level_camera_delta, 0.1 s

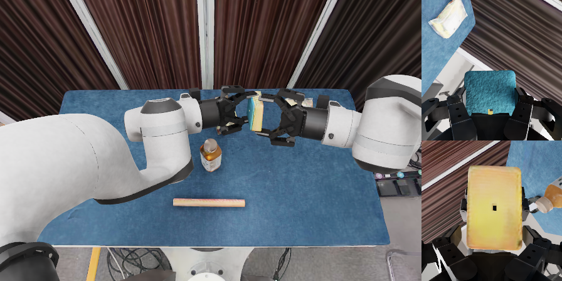R 120 565 311, -93 20 30, -1 82 -57, 85. L 109 601 356, 94 19 27, 0 -83 56, 58. Camera 883, -1 92 39, 100 1 0

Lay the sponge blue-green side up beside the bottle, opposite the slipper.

R505501500500500500499 L502496498500501500460
